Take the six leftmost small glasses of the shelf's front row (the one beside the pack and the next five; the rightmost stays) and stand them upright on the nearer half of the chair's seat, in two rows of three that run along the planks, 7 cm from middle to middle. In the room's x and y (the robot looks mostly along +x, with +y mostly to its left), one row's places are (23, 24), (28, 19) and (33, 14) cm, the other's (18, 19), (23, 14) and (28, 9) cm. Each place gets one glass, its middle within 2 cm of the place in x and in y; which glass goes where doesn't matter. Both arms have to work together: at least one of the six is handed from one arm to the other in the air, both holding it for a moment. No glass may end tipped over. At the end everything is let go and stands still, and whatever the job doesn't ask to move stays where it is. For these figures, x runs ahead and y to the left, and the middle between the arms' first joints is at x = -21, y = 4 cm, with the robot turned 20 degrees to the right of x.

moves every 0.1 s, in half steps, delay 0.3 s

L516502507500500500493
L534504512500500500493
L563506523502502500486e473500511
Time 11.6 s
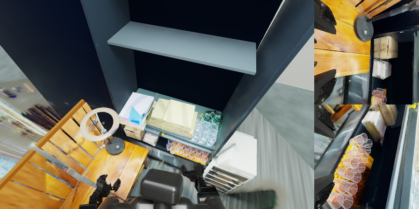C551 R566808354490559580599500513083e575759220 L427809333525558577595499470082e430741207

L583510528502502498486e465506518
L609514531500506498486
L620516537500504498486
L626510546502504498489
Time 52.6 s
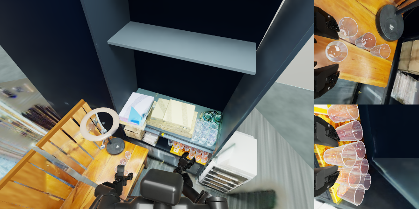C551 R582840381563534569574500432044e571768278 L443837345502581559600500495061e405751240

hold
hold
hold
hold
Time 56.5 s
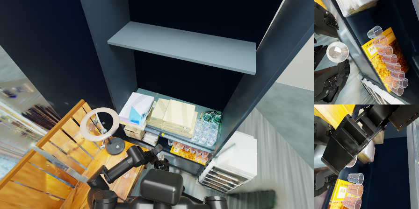C551 R513826370496535594600500505044e582768269 L515819369548581533555501417069e422753302

L498502498498500500486
L498500498498500500486
L500500500500500500486
L500498500500500500486
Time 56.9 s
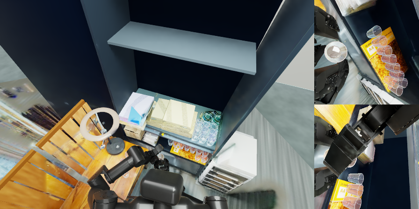C551 R513826370496535594600500505044e582768269 L515819369549581533555500417056e422753302

L500498500500500500486
L500498500500500500493
L502498500500500500493
L502500500500500498493
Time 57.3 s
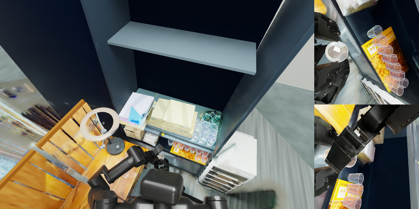C551 R513826370496535594600500505044e582768269 L515819369548581532555500417049e422753302

L502500500
hold
hold
hold
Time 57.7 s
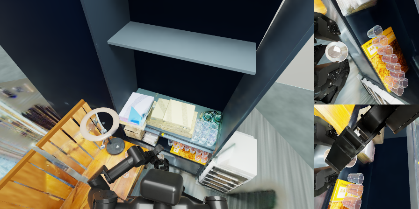C551 R513826370496535594600501504044e582768269 L515819369549581533555500417049e422753302

R500502498500498498514
R500502498500498498511
R500502498500500500508
hold
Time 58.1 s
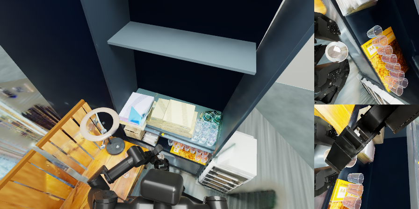C551 R514826370496535594600500504045e582768269 L515819369549581533555500417049e422753302

hold
hold
hold
R501504468 L498492500
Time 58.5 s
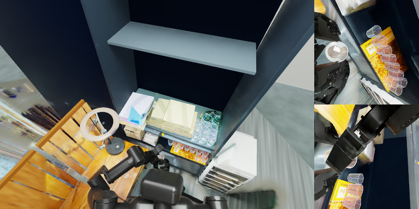C551 R513826370496535594600500505054e583767268 L515819369549581533555500417049e422753302

R503506438 L498482500
R531506435498510500500 L482478505500492500490
R564498453500522500500 L460480510502482500490
R591492474502532502500 L428488505500470500490
R607494487500536502500 L408492496498464500490
R614492499500536500500 L390500489500458500490
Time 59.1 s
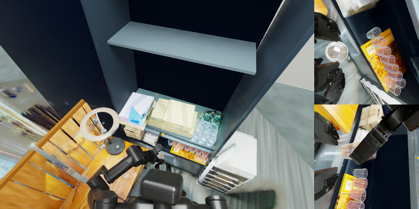C551 R521826359503534594600499497054e586767262 L512815370547581536560500420049e420754299

R614490505500536500500e507496468 L383506483500454500490
R614490511500536502500e501498470 L379518475498452500490
R616492511500538502500 L381522475498452498490
R615492517502538500500 L383532473498454500490
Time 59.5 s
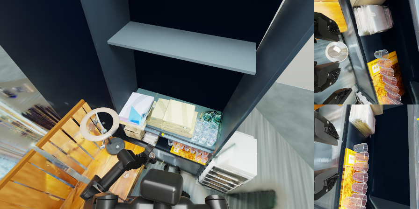C551 R543825358527534590596499471054e588766257 L491814369534581548581501441049e415758284

R613494519502536500500 L383540471498452500490
R603498521500532500500e484504493 L399548471498456500490
R591496524500530500500e476508495 L413552472498460500490
R575502517500526500500 L437554479500470500490
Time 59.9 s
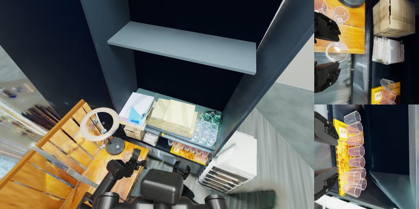C551 R566825360550535580585500447054e588766255 L466820365516581557596501472049e412760266

R561504517500520500500 L451556484500478500490
R539502518500512500500 L474550489498488500490
R525500515502508500500 L486542493e515506489
R512502509e484504501 L498532498
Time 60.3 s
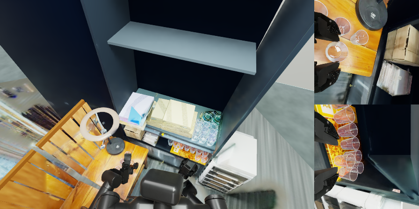C551 R581825364562535570575500433054e585767255 L452830361503581559600500494049e413760254

R506500504e486504497 L500526498
R504502498 L502514498
L504504500
hold
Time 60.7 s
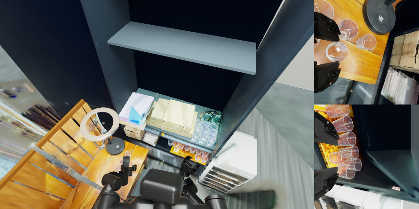C551 R584825366565534568572501431054e584768257 L450837360502581558600501496049e414761252

hold
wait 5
R504518502 L500502498500500500514
R506536506 L500502498500500500513
R517558517 L500500498500500500511
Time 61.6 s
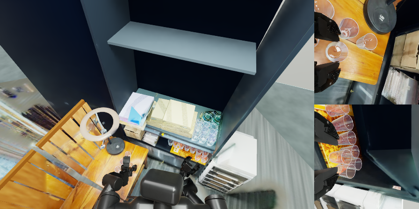C551 R584825366565534568572501431054e582768257 L451838360502581559600500496049e415761252

R527570527 L500498502500500500505
R537554530
R539532532498504498500
R537510534
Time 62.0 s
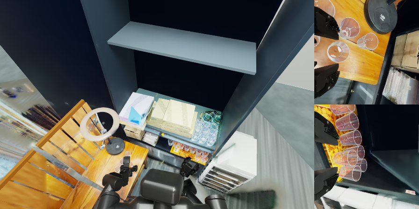C551 R586836369564534569573501431054e578769261 L451838360502581558600500496061e415761252

R531502531e512494537
R523498521e519494527
R511494517
R500498508500498500493
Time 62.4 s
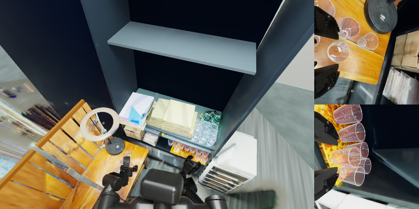C551 R593841374566535567571501430054e575769268 L451838360502581558600500496061e415761252

R500498504500500500493
R500498504500500500486
R498498504500500500486
R498498502500500500486
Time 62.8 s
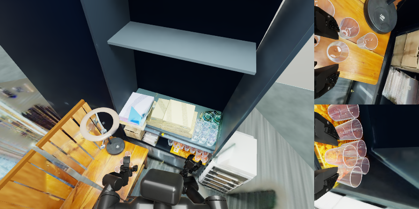C551 R595840376566535567571500430049e577769270 L451838360502581558600500496061e415761252

R498498502500500500486
R498498502500500500493
R498500502500500500493
R500500502500500500493
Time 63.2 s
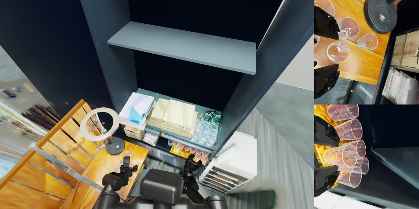C551 R595840376566535567571500430044e577769271 L451838360502581558600500496061e415761252

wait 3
R490492490 L499478486
R483486481 L497458474
R461482476500492500490 L507446474500514500508
R447478474500488500490 L517440481500526500508
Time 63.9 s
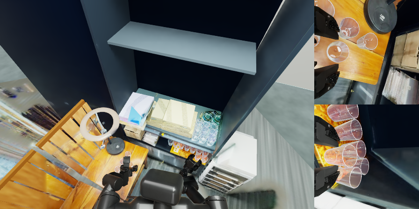C551 R595839376566535566571500430044e578768270 L451836359502581558600500496061e414760252

R421476474500478500490 L542436494502532500506
R399476479500470502490 L566438499502536502500
R385480483500466502490 L586448508500538500500
R378482489502464502490 L591456514500540500500
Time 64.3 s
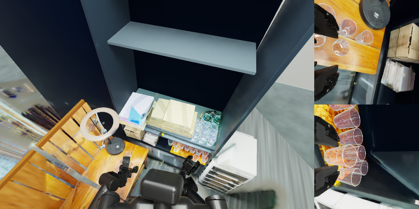C551 R584835371560534572577499436044e581768264 L455824355511581557598500482068e409757253

R376484490500464502490 L595464520502540500500
R378486493500464500490 L595468520502538500500
R378484497500462500490 L593478522502538500500
R378486499500464500490 L597480524502538500500
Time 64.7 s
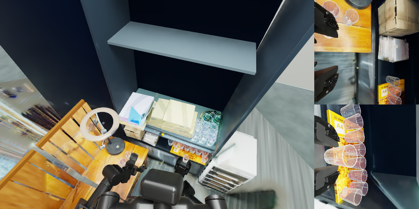C551 R560831369540535585590500457044e583768260 L474815357527581552589499455069e408757265

R380482505502464500490 L597488524502538502500
R376484504500464502490 L599490526502540500500
R392486503500470502490 L583498524502534502500
R406486504502474500490 L571502523502528502500
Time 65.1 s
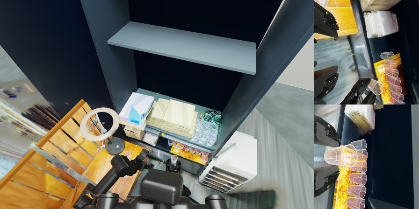C551 R535829369516535592599499483044e583768261 L494811361540581543574500432069e412757283

R434490503502480500490 L551508516500522500500
R456494502500486500490 L531510513500514502500
R480498501500494500490 L512510507500506502500
R492496502 L506504500
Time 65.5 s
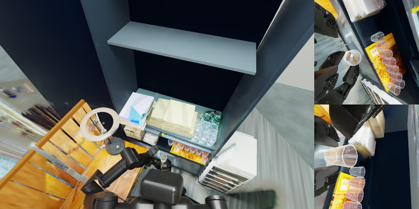C551 R516827369498534594600500502044e581768264 L509811365549580534558499418069e416754297

L498504500
L498504500
L498504500
hold
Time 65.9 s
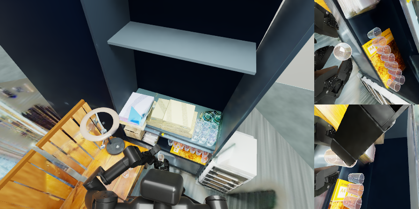C551 R514827369495535594600500505044e581768265 L511812366549581533555500417069e418753300

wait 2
L506512506
L516522511
L522526511
L524526509
L516520507
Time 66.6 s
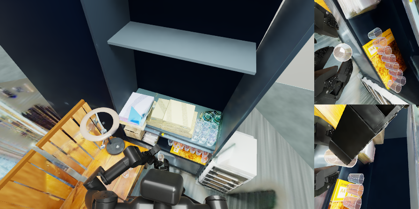C551 R513827369495535594600500505044e581768265 L511814367549581533556500417069e419753300

L512512503
L508504502500500500493
L504500500500500500493
L504500500502500500486
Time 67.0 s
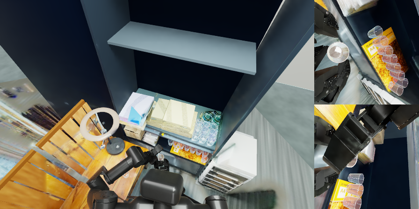C551 R513827369495535594600500505044e580768265 L514819369549581533555500417069e422754301

L502500500502500500486
L502500498500500500486
L502500496500500500486
L502500498500500500486
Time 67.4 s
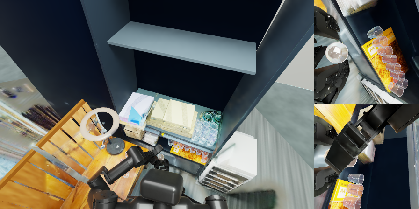C551 R513827369495535594600500505044e580768265 L515819369549581533556501417056e422754302

L500500500500500500486
L500500500500500500493
L500500500500500500493
L500500500500500500493
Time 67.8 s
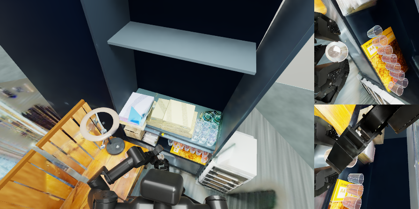C551 R513827369495535594600500505044e580768265 L515819369549581533555501417049e422754301

hold
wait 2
R500500500500500500514
R500500500500500500511
R500502498500500500508
